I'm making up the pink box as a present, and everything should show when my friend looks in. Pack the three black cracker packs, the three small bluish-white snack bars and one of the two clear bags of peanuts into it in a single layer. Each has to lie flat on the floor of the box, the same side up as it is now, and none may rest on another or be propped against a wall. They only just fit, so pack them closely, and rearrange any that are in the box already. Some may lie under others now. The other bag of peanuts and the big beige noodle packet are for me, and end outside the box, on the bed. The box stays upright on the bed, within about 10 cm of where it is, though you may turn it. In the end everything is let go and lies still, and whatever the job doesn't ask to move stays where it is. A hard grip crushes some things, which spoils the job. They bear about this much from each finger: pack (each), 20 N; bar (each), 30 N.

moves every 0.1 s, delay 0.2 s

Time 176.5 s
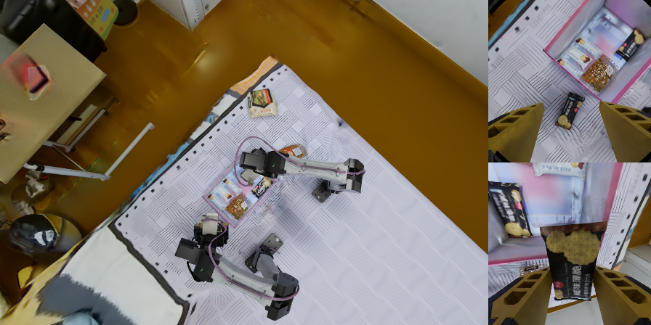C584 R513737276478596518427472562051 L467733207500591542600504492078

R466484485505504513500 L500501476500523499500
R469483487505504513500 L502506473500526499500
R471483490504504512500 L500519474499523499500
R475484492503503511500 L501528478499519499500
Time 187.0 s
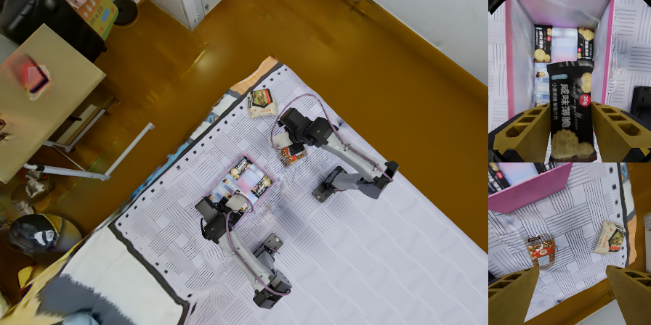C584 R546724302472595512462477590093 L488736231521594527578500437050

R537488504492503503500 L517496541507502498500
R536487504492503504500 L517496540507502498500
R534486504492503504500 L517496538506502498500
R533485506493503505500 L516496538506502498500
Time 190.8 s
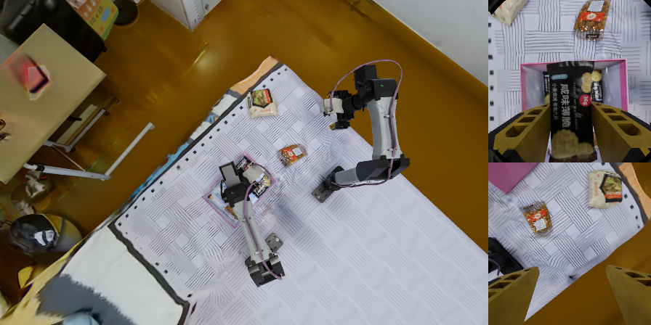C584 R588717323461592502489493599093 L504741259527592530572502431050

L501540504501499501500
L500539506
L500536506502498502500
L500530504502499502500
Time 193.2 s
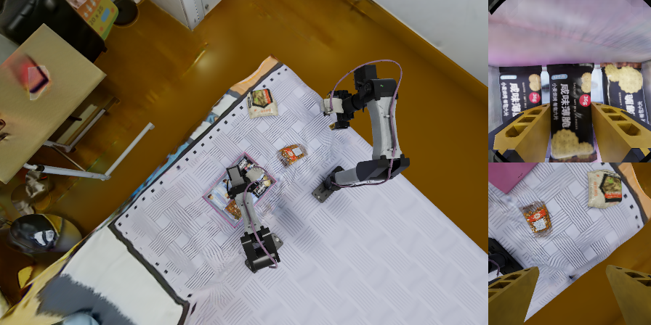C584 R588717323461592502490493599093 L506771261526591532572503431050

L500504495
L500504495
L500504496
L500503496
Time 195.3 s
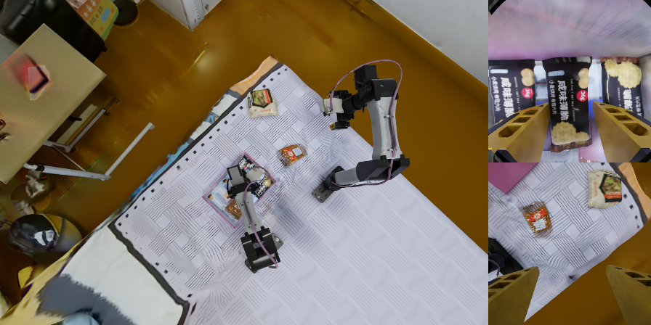C584 R588717323461592502490493599093 L506770258525594525573498432058

L497428512509500500500
L496420512510501500500
L496419509509501500500
L493422499507501499536
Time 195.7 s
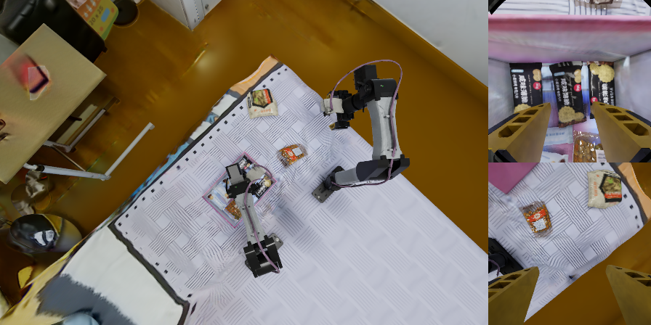C584 R588717323461592502490493599093 L506755258525594524573498432058

L491425490506500498536
L487432476506501498519
L485437467507501498500
L485443460508502497500
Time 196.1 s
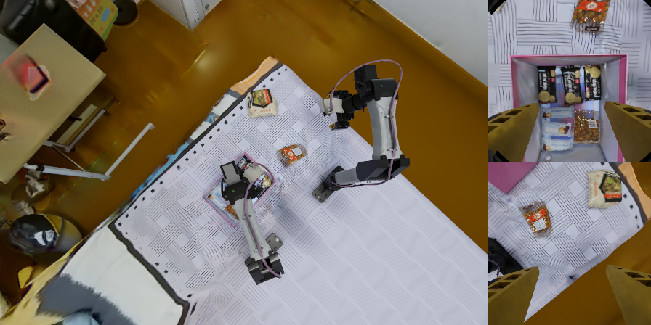C584 R588717323461592502490493599093 L501735255524594525574499433093

L485446459509503497500
L488452465509504497500
L491456472510505498500
L496465483512506499500
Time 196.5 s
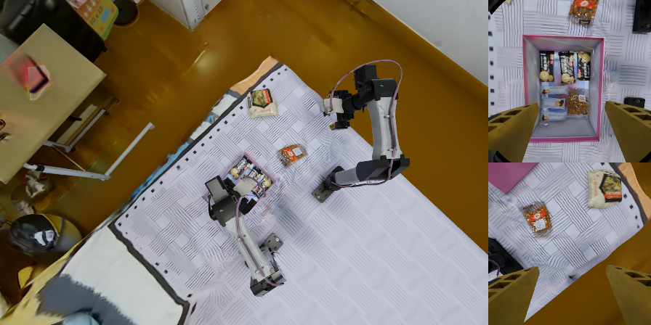C584 R588717323461592502490493599093 L493723240524594524576497435093

L499471491515505501500
L503477499514505501500
L504480505513504501500
L504484508512503500500
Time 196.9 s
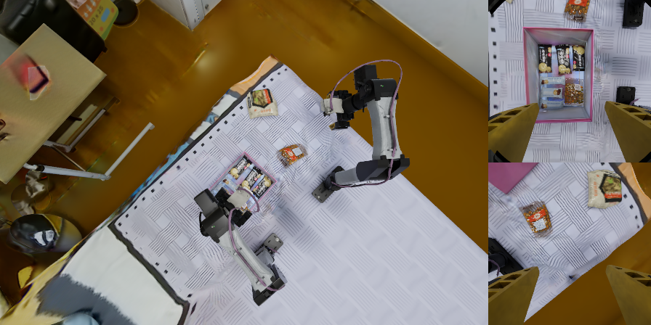C584 R588717323461592502490493599093 L491717233525593526574499433093

L503486510511502500500
L502486510511501500500
L502486510510501500500
L501487509510500500500
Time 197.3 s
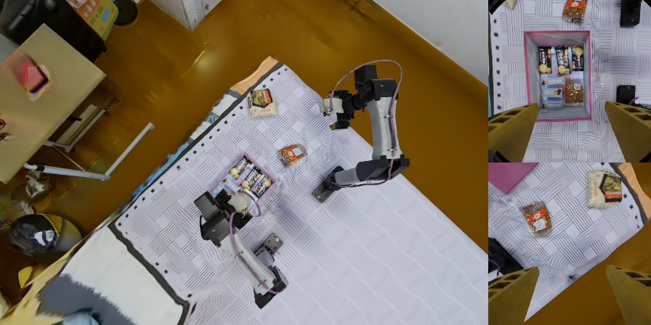C584 R588717323461592502490493599093 L492716233526593527573499431093

L499490508508500501500
L498492507506500502500
L497496506504500502500
L497498504
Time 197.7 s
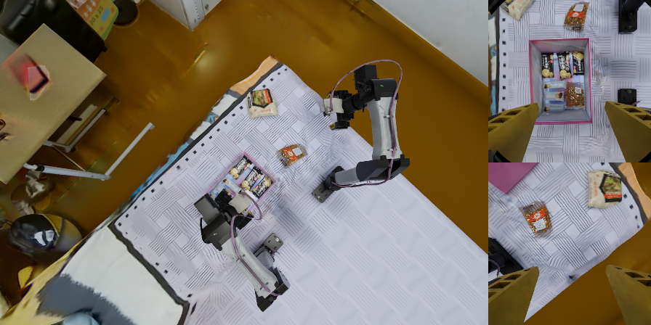C584 R588717323461592502490493599093 L493714234527591533573503431093

L498500502
hold
hold
hold
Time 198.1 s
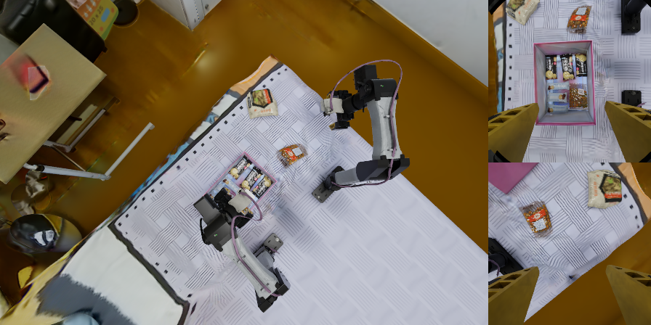C584 R588717323461592502490493599093 L492713235526590535573506432094

hold
hold
hold
hold
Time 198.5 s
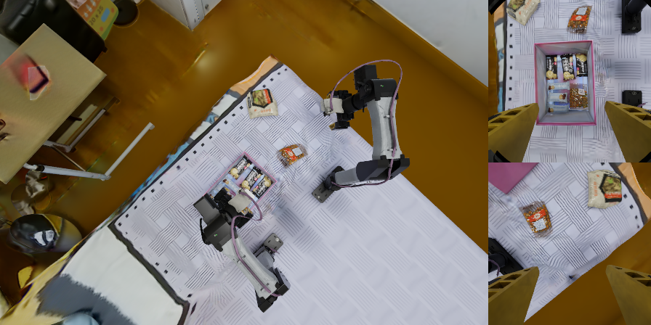C584 R588717323461592502490493599093 L492713235526590535573506432094

hold
hold
hold
hold
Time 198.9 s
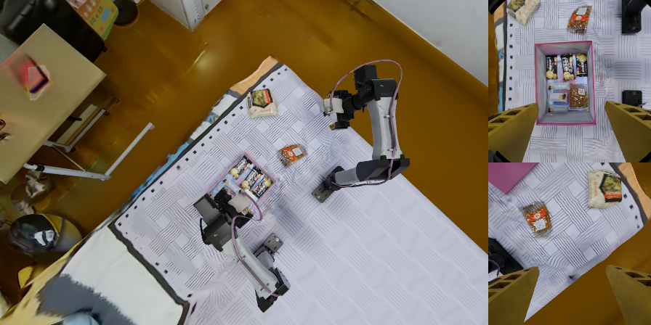C584 R588717323461592502490493599093 L492713235526590535573506432094

hold
hold
hold
hold
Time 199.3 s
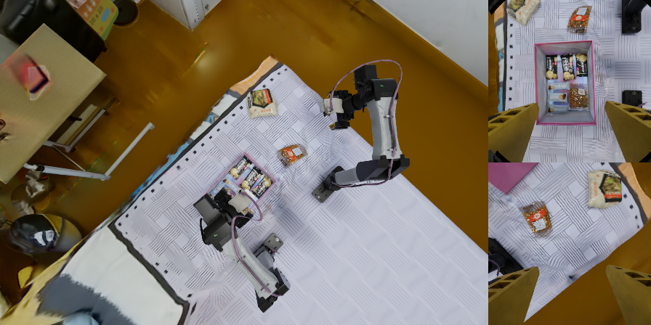C584 R588717323461592502490493599093 L492713235526590535573506432094

done
